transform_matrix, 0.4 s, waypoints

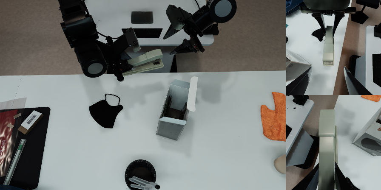R 323 -38 166, -20 67 -72, 96 27 -2, 25. L 287 88 220, 19 -73 -66, -96 -27 2, 65. Camera 729 -4 707, -47 0 -88, 1 100 0
right matrix: -0.175 0.963 -0.204 0.323 0.694 0.268 0.668 -0.038 0.698 -0.024 -0.716 0.166; gripper: 0.025
left matrix: 0.193 -0.963 0.189 0.287 -0.634 -0.269 -0.725 0.088 0.749 0.020 -0.662 0.220; gripper: 0.065

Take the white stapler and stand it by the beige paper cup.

right matrix: -0.176 0.963 -0.205 0.323 0.693 0.269 0.669 -0.038 0.699 -0.024 -0.715 0.166; gripper: 0.000
left matrix: 0.192 -0.963 0.188 0.302 -0.631 -0.268 -0.728 0.042 0.752 0.021 -0.659 0.178; gripper: 0.064
